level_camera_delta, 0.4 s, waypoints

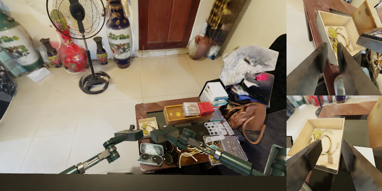R 84 856 391, -36 69 63, 93 17 33, 38. L -32 859 371, 51 69 52, 85 -48 -20, 17. Base. Camera 914, 0 79 62, 100 0 0

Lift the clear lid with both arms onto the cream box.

R487493497500499504538 L509491503502501498514 B500500500
